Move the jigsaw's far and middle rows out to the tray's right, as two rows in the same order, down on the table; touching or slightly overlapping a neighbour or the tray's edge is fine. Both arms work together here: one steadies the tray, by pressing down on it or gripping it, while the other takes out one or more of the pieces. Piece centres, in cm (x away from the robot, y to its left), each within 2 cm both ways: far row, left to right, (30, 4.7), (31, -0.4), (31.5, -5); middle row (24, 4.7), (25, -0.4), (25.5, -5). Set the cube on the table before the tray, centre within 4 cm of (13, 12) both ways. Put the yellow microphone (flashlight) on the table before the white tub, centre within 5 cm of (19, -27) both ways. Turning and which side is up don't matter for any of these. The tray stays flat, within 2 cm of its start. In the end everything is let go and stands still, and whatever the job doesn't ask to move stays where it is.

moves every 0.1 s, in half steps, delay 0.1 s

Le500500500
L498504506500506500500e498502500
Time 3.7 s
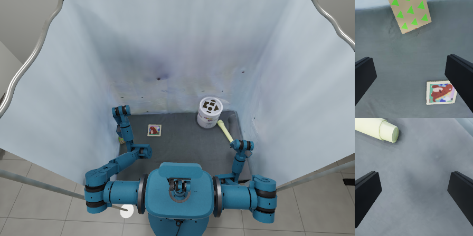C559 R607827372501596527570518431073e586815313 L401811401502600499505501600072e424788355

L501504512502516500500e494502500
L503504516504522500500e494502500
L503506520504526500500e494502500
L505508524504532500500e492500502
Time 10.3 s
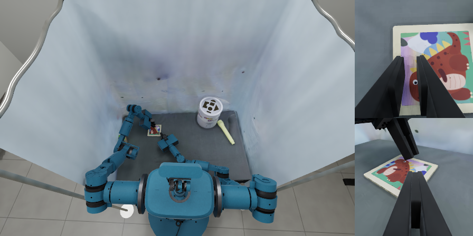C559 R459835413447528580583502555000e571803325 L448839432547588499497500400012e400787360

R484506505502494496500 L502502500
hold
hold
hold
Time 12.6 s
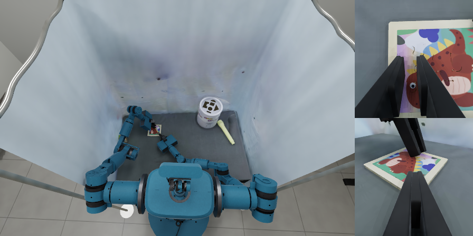C559 R459840413445528579582500557000e571800329 L449841432547588499498501400012e400788360

Re505490516 L504484504
L498484500
L494488496
L494496498
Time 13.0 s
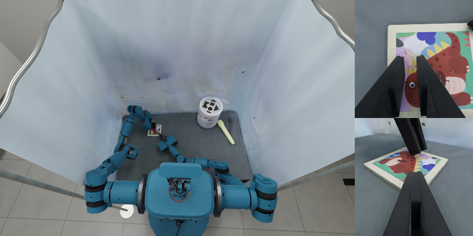C559 R459840413445528579582500557000e571799331 L449839431547588499497500400012e401788360

L496504500
L496506500
L494506500
L496504500
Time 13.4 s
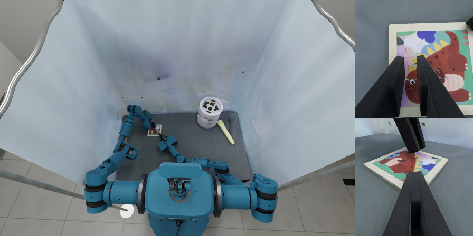C559 R459840413445528579582500557000e571799331 L448840431547588499497500400012e400788360

Re503492512 L496504500
Re503492512
hold
hold
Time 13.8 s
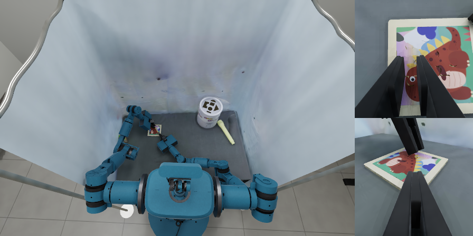C559 R459840412445528579582500557000e571799332 L447840431547588499497500400012e400788360

hold
hold
hold
hold
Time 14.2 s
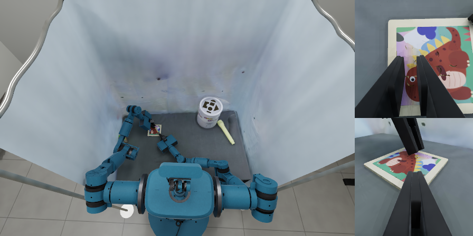C559 R459840413445528579582500558000e571798332 L447840431547588499497500400012e400788360

hold
L500502500
L498504502
L498506502
L498506500
L498506500
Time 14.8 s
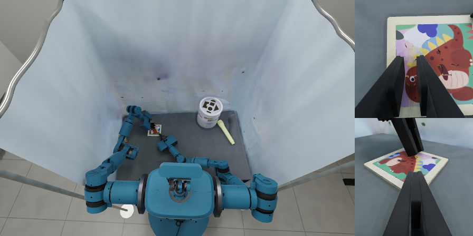C559 R459840413445528579582500558000e571798332 L447841431547588499497500400012e399788360

L498504502
L500502500
hold
hold
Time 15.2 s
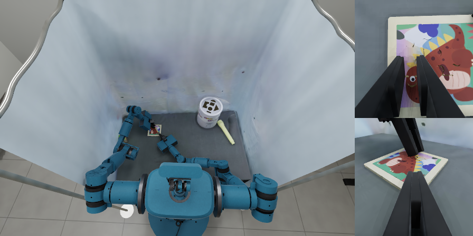C559 R459840413445528579582500557000e571798332 L447842432547588499497500400012e399788360

hold
L498502500
L496502500
L498500500500500500495
L500500500500500500495
L500502500500500500495
L498502500500500500495
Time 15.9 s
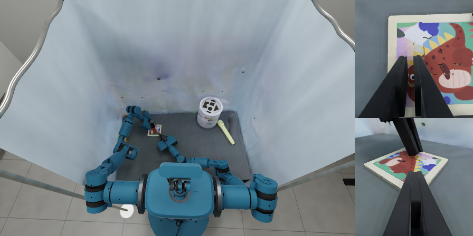C559 R459840413445528579582500557000e571798332 L447842432548588499497500400003e399788360

hold
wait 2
L502490502500500500507
L504478506
L502472504
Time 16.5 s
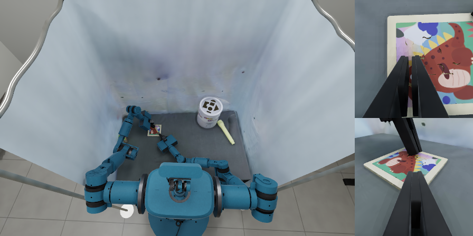C559 R459840412445528579582500558000e571798332 L447841432547588499497500400003e399788360

L500470502
L500484502
L502496502
hold
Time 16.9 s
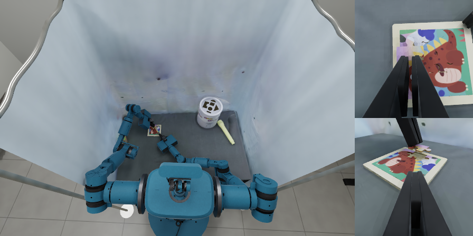C559 R459840412445528579582500558000e571798332 L447837432547588499497500400003e400787360

hold
L512498499500494500500
L524496497500488500500
L552494492500474500500
L576490488500462500500
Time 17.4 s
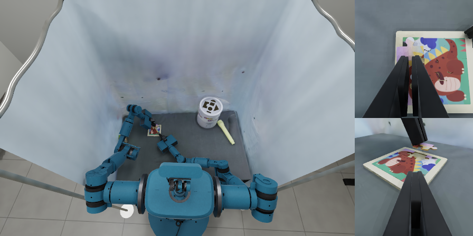C559 R459840412445528579582500558000e571798332 L452836432546588505510500401003e405790357

L601490481500454498500
L615490478500446498500
L621498476500446500500e576532448
L621506476500446500500e568522453
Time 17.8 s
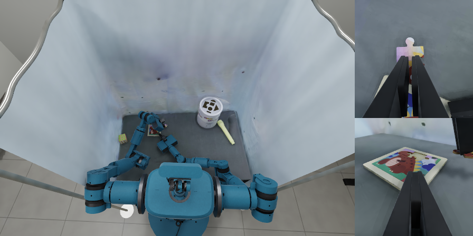C559 R459840412445528579582500558000e571798332 L476834428541588523550499413003e423798346

L605518479502450500500
L599524479502456498500
L557532483498468500500e525506479
L524536491498480500500e488508497
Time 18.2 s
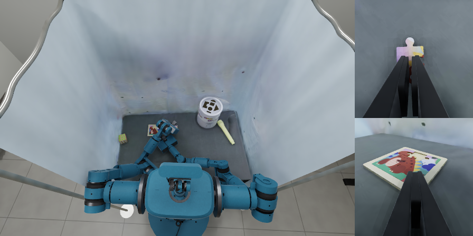C559 R459840412445528579582500558000e571798332 L495839424531588535576499436003e435801338

L502524500502492502500
L500510498
L500504500500500500514e467500522
L500500500500500500514e457496530
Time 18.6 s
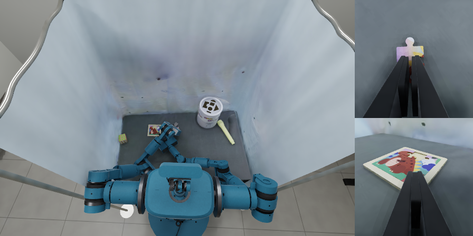C559 R459840412445528579582500558000e571798332 L495843424529588537579499439011e433801338

L494488504500500502505
L498476502
L502468500e473486529
L502464500e464482538
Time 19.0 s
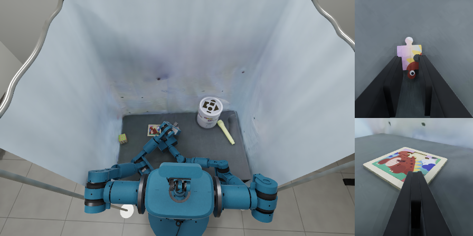C559 R459840412445528579582500558000e571798332 L495838424529589536579499439016e428800343

L496478504
L500494502
hold
hold
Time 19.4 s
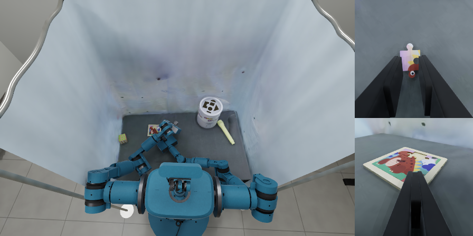C559 R459840412445528579582500558000e571798332 L494836425528589537579500439016e423798347

L478504505498492500500e490502500
L427512518492472502500e472504503
L367518528486450505500e454506508
L331516528486436505500e440506509
L327510524488434507500e438504509
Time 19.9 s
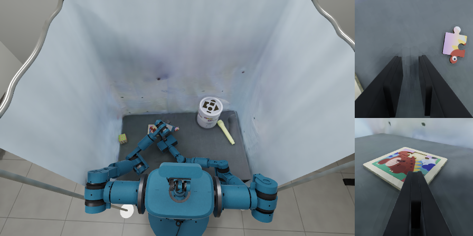C559 R459840412445528579582500558000e571798332 L469839429513592536596497471016e417799348

L353504515492444506500e448500508
L406500509496464502500e466500504
L466500504498488500500e488500501
L494498500
